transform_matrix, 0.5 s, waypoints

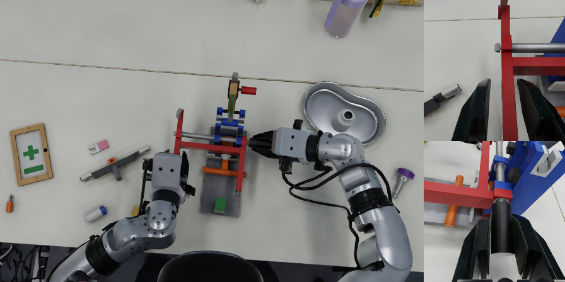R 325 -74 76, 18 87 -46, 97 -7 24, 18. L 296 83 67, 89 -5 -46, -6 -100 -1, 27. Camera 68 2 925, 29 1 -96, 5 -100 0
right matrix: -0.173 0.969 0.176 0.325 0.483 -0.073 0.872 -0.074 0.858 0.236 -0.456 0.076; gripper: 0.018
left matrix: 0.459 -0.065 0.886 0.296 -0.042 -0.998 -0.051 0.083 0.887 -0.014 -0.461 0.067; gripper: 0.027

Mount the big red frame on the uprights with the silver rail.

right matrix: -0.171 0.969 0.177 0.325 0.485 -0.074 0.871 -0.069 0.858 0.235 -0.458 0.076; gripper: 0.016
left matrix: 0.458 -0.064 0.887 0.296 -0.042 -0.998 -0.050 0.083 0.888 -0.014 -0.460 0.068
